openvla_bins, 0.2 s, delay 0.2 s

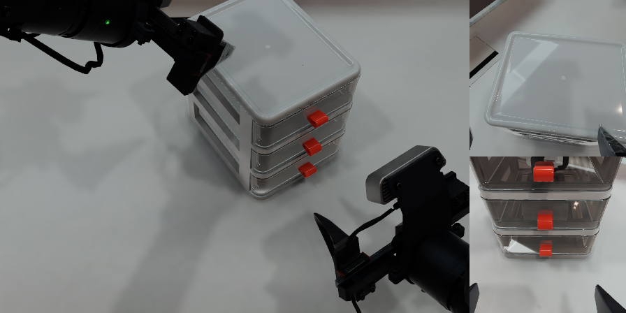R 128 48 598, -52 -44 73, 83 -46 32, 87. L -42 -126 546, 58 -7 81, 66 62 -43, 87. Camera 601, 0 -55 -83

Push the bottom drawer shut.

done
